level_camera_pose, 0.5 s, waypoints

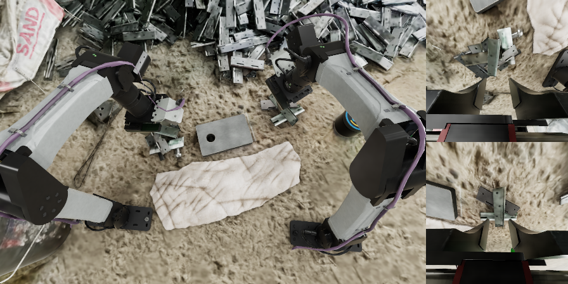R 209 643 318, -11 97 21, 84 -1 53, 49. L -218 607 238, 23 97 -11, -15 -8 -99, 57. Camera 716, -4 96 28, 100 4 0
R552661329489597521584499553049 L445652310523597489485492401057

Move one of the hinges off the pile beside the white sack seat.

R552663329488597519584499555048 L446657310521597485476491403056
